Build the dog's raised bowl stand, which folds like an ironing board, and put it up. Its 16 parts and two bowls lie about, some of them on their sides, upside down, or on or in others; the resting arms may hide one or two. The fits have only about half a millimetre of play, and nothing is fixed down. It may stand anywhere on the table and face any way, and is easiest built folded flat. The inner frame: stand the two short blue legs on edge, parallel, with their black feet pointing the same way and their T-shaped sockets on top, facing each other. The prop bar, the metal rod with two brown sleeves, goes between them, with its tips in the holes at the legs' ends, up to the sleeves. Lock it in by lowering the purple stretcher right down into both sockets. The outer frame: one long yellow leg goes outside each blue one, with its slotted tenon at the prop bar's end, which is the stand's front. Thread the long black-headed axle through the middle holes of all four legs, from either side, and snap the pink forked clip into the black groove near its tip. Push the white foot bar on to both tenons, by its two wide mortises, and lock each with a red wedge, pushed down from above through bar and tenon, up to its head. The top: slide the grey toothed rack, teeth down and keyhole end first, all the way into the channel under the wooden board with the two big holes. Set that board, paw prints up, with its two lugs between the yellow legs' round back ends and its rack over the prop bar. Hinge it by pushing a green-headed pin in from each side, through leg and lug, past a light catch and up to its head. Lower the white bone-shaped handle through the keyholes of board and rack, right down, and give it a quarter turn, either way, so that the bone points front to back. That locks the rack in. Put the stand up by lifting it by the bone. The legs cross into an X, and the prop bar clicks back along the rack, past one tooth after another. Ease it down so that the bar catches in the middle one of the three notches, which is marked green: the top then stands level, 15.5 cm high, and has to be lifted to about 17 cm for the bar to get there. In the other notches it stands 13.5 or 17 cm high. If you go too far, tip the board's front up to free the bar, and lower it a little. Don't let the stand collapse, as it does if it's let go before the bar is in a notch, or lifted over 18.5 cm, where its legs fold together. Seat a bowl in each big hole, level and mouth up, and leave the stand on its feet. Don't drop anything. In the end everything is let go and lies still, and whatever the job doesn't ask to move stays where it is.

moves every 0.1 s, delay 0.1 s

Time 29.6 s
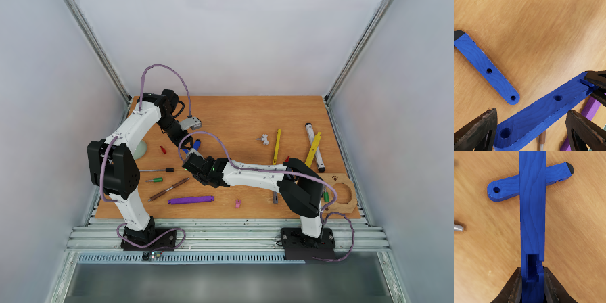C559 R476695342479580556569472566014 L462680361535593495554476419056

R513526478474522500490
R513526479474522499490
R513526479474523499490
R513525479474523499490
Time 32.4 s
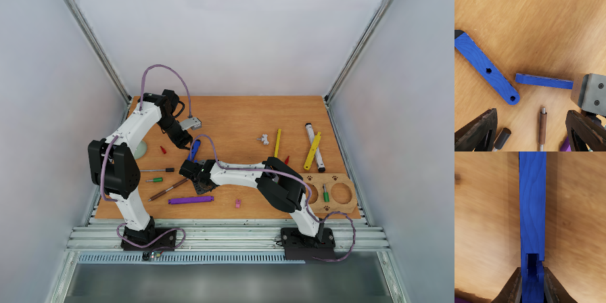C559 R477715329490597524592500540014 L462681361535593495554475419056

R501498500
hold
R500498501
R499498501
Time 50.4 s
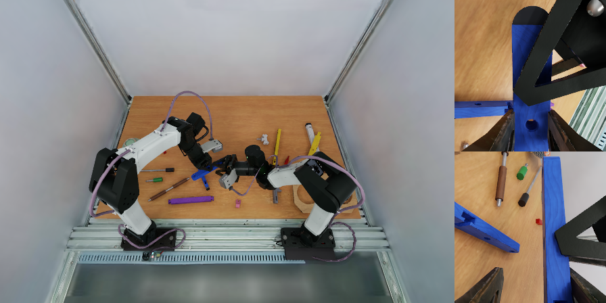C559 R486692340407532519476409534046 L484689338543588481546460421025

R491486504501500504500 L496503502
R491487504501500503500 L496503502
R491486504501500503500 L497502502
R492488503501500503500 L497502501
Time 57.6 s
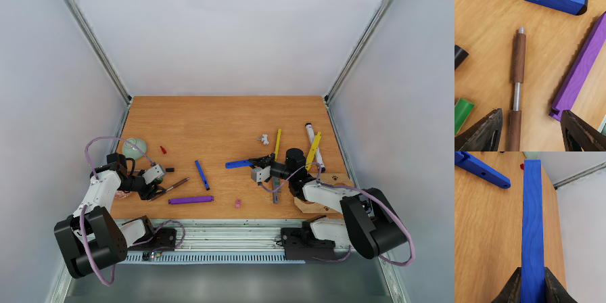C559 R523685344417530547499415552014 L434699323554581522556485419048

R531510492484505503490 L479514488516505495500
R540509493483508503490 L473519484516503494500
R530508492485505503490 L481514486514503495500
R529509490485504503490 L494506492511506497500
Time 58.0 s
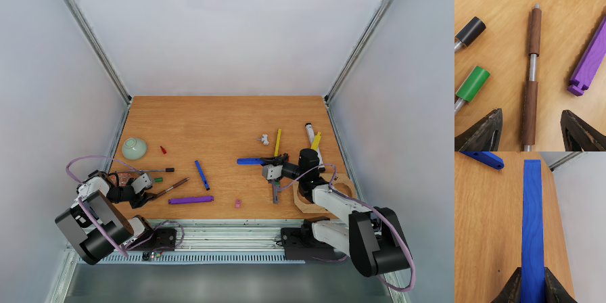C559 R535684345422532554507418558014 L424704319556576533558493419048

R530511489484504504490 L504499497509507499500
R537509492485506504490 L507497499505505498500
R526504492488503504490 L508497498503502497500
R519501492490501504490 L508498498501501496500
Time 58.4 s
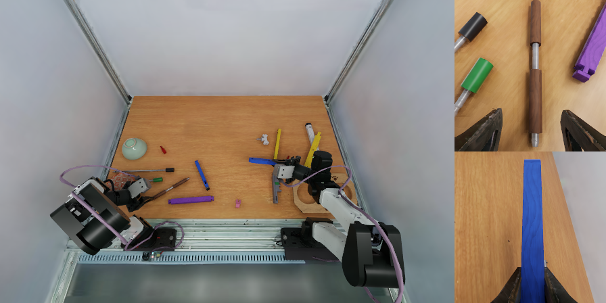C559 R549687343429538559516427566014 L422705319557574536553501415048

R515496495492499504490 L508498498500500496500
R517493498494500504490 L507498497499499496500
R514492499495500504490 L506499497499499497500
R509493497496499504490 L504499498
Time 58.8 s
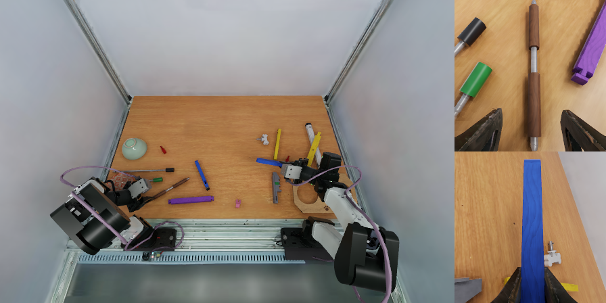C559 R555687342431541560519430569014 L423705319559572537553500415048

R506494497496498505490 L502499499
R506493499497498505490
R506492500497498504490
R505492500497498504490
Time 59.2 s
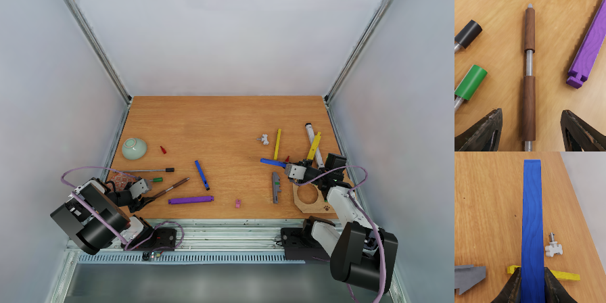C559 R559687342433542561522432571014 L424705318560571536553499415048

R505493500496499505490
R502494500497498505490
R500495500497498505490
R498494501498497505490
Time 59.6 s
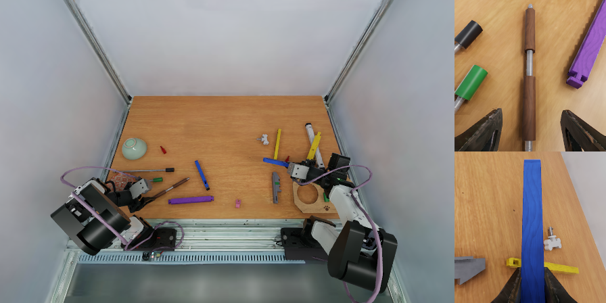C559 R560687341434544561523434571014 L424705318560571537553499415048

R497493501499497505490
R498493502499497505490
R498492502499497505490
R498494502499497504490
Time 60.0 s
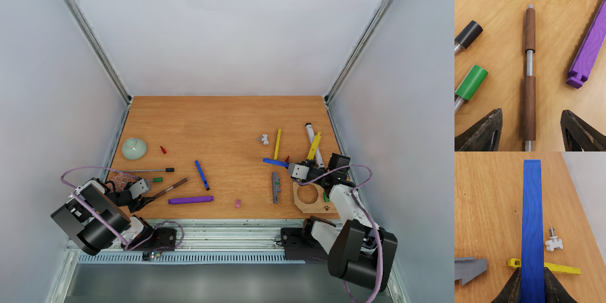C559 R560687342433543560523435572014 L424705318560571537553499415048

R498496500499498503490
R498498499
hold
hold
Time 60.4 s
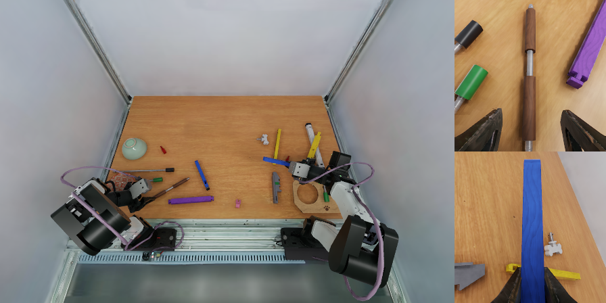C559 R560685342430541559523436573014 L424705318560571537553499415048

hold
hold
L506509505
L511515509
L513518510
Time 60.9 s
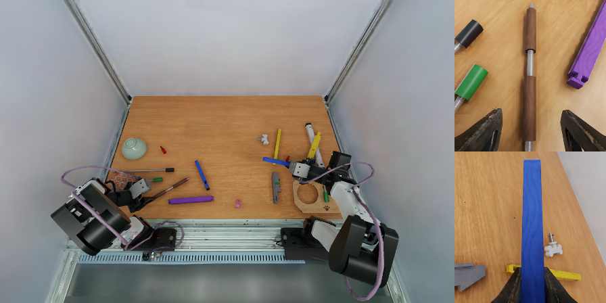C559 R560685342430541558523436573014 L426706318560572535552498415048

L510517512502499500500
L505514514503498501500
L505513514504498500500
L504511512503498500500
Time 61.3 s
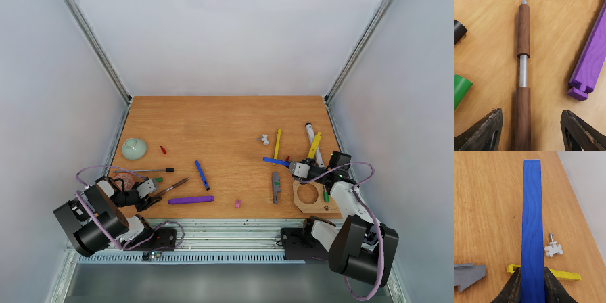C559 R560685342430541558523436573014 L430711320560572534551498414048

L504510511502498499500
L504508510
L505508509
L505509508
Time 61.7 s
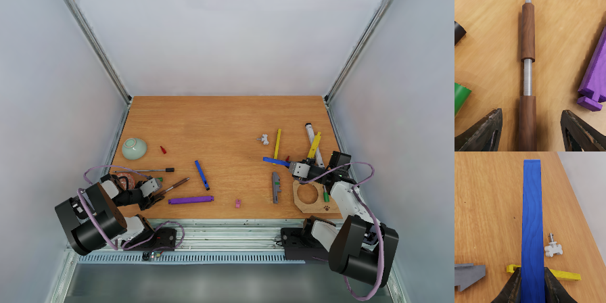C559 R560685342430541558523436573014 L431713322559572535552499415048

L505509508
L503507507
L502504506
L501502505
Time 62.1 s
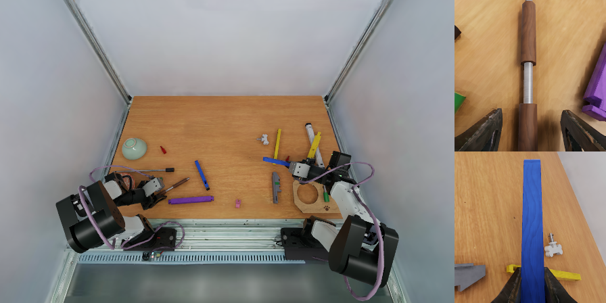C559 R560685342430541558523436573014 L432715323559572535552498415048

L501502503
L502502502
L502502502
L502501502
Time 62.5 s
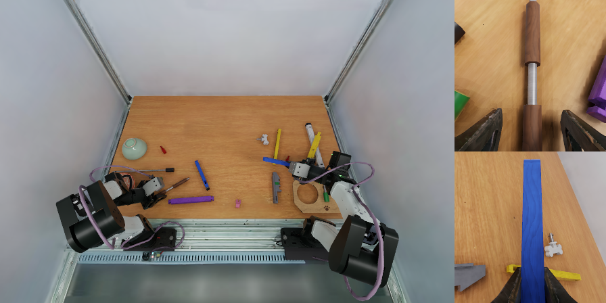C559 R560685342430541558523436573014 L432715324559572536553499415048

hold
hold
hold
hold
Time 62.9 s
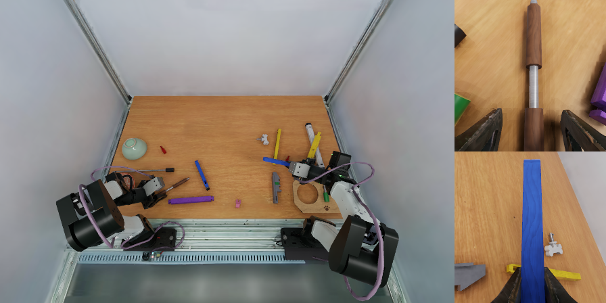C559 R560685342430541558523436573014 L432715324560571537553500415048

hold
hold
L500500499500500500460
L500500499500500500460
L500500499500500500467
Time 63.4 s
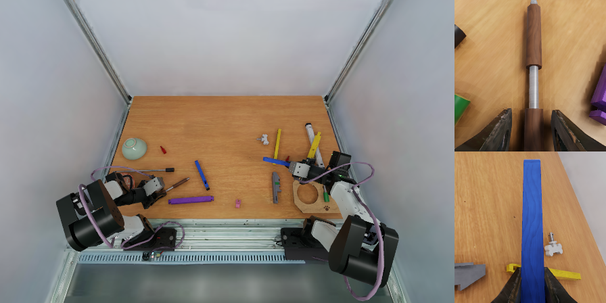C559 R560685342430541559523436573014 L433715324560571537553499415013

L499500500500500501488
L499500500500500501488
L499500499500500501487
R495504501497507503490 L499490499
R490507503494513505490 L500479499
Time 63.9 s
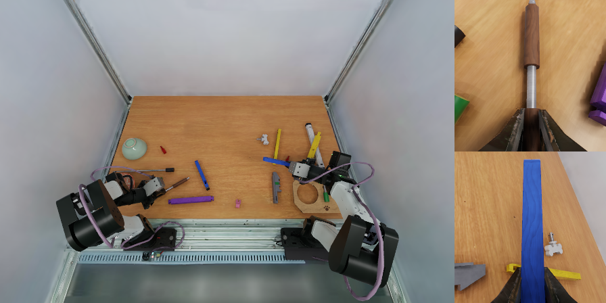C559 R560685342431542559524436573014 L433715324560571537553499415013

R486511503492518507490 L504467507501501501490
R484513502489521509490 L508459516501503501490
R492511504491519508490 L507466518
R496510506491520508490 L511470521498503499490
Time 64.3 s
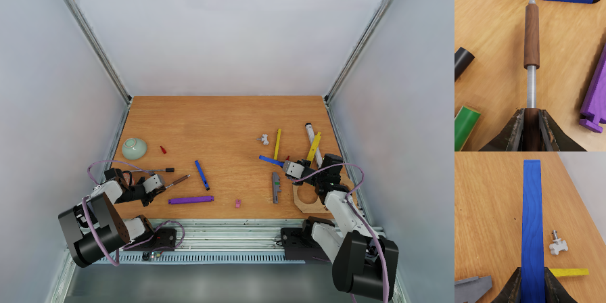C559 R555688342437543565537443573014 L435706327560571536549503413013

R497510506492520508490 L515474524497504499490
R494512504491519508490 L518471530498506500490
R494511504492520508490 L519470536499506500490
R496511505492521508490 L518472537499505501490
